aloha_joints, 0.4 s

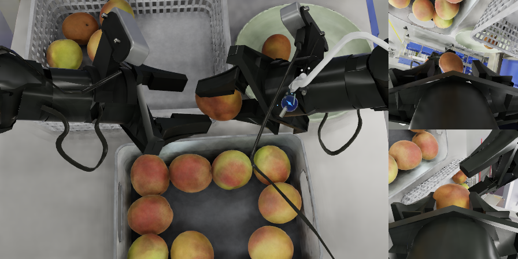R joints 17 98 -69 65 50 -6, 345 -16 160, 21 81 -55, 10 55 83, 41. L joints -17 96 -64 -74 51 87, 337 24 166, 22 -85 -47, 90 37 -24, 65. Camera 3 1 726, 47 2 -88, 1 -100 -2
[-0.296, 1.670, -1.116, -1.292, 0.894, 1.520, 0.77, 0.302, 1.712, -1.212, 1.143, 0.872, -0.108, 0.49]

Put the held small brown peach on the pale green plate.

[-0.188, 1.649, -1.165, -1.138, 0.932, 1.390, 0.99, 0.234, 1.771, -1.355, 0.920, 0.885, 0.079, 0.44]
